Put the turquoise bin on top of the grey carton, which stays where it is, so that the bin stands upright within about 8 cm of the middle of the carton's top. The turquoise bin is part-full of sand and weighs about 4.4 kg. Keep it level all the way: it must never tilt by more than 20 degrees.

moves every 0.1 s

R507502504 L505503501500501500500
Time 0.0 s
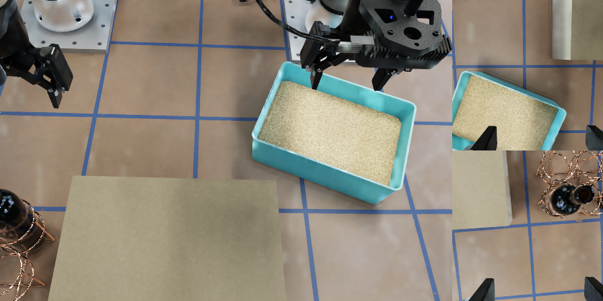C560 R437619337496600495400496504088 L550612343500600498400500498087

R514505507500502499500 L509506503500502500500
R528510515500504499491 L519512506500504501491
R540513521500506498491 L527517508500506501491
R555518529500507497487 L537523511500508502487
R566522536500508497487 L544528513501510502487
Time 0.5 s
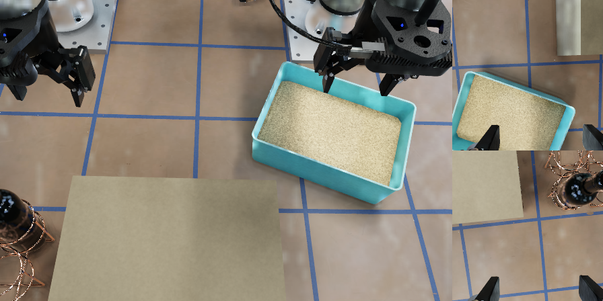C560 R446622342497600496400497508080 L556616345499600499400499502081

R574525540501509497491 L549532515501511502488
R579527543501510497492 L551535516501512502492
R581529544501510497491 L552537517500512502489
R582530544501510497492 L553538517500511502491
R582532544501509497491 L553539517500511502489
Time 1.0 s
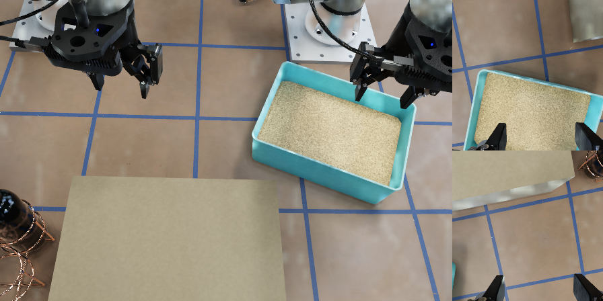C560 R469630354500600497402500518069 L571627349497600500401497514069

R582533544501509497491 L553539517500510502491
R581534545500508497491 L552540517500510501489
R581534545500508497491 L551541516501510501492
R581536544500508497491 L550542516501509501489
R581537544501507497492 L549543515501509501491
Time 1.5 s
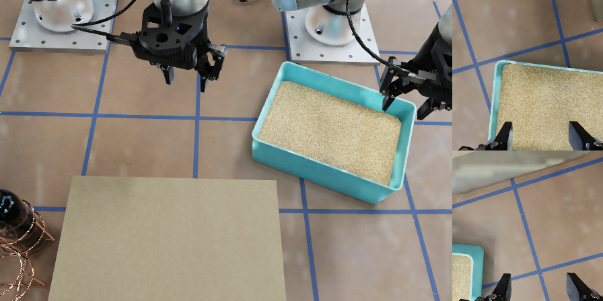C560 R494640367503600497404503526058 L587639354495600501403495525058

R580539544501507497491 L548545515500508501490
R580540544501507497492 L547547515500508501492
R578543543501506498494 L544550514500507501493
R577545542500506498494 L542552513500506501495
R570547539500505498500 L536552512500505501500
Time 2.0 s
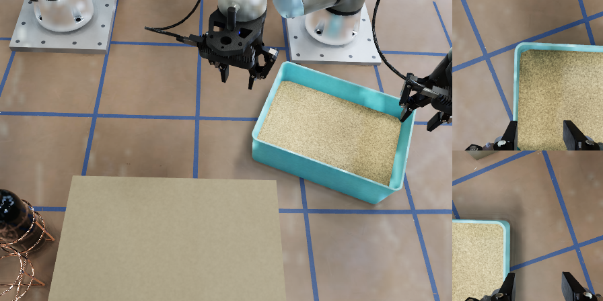C560 R518653380505600498406505533049 L601653358494600502405494532049

R565546535500504498500 L531551510500504501500
R552545528500503499500 L523545508500503501500
R541542522 L517540506
R528535515 L511532503
R518529509 L507525502
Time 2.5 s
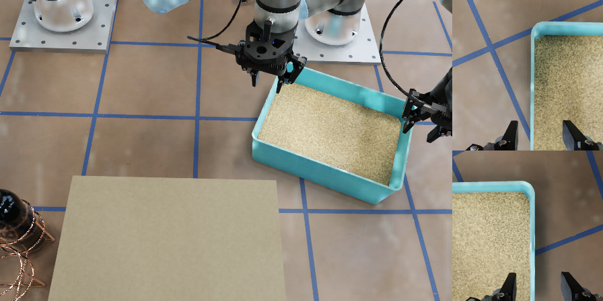C560 R533666388506600498407506535048 L608666361494600502407493535048

R510519505 L504516501
R505513503 L502510500
R502507501 L501505500
R501504500 L500503500
R501502500
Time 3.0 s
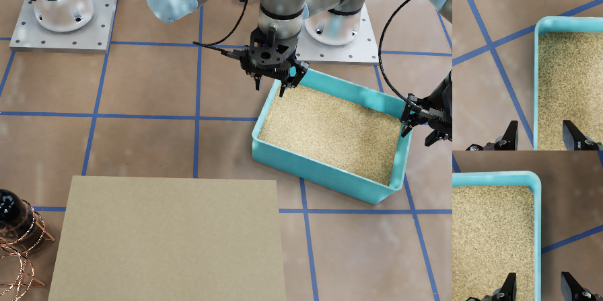C560 R535669389506600498407506535048 L608669361494600502407493535048

hold
hold
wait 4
R500506500 L500506501500501500500
R501512501 L500512502
R501522502 L500522502
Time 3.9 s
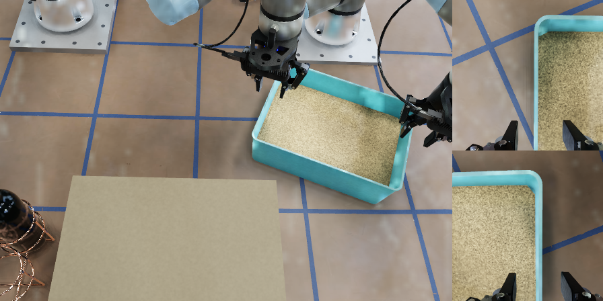C560 R535670389506600498407507536048 L608670361493600502407493535048

R501531503 L500530503
R501536503 L500535503
R501538503 L500537503
R501535502 L500534502500500500495
R500531502 L500529501500500500495
